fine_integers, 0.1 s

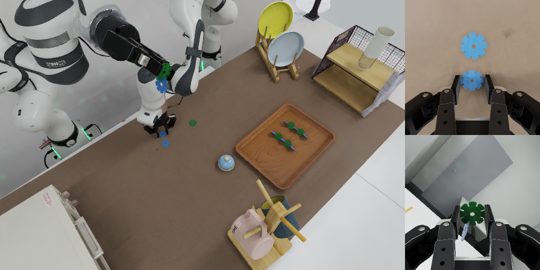R 564 -204 636, 100 6 5, 0 -67 74, 32. L 274 -96 12, 1 0 -100, -33 -95 0, 39. Camera 877 -376 957, -42 36 -83, 65 76 -1
56444,-20380,63611,16695,7974,18079,3233,27393,-9565,1156,-30973,5192,-90,3852

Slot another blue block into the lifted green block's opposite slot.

56428,-20389,63586,16698,7981,18087,4,27412,-9586,1158,-30982,5224,-94,4674
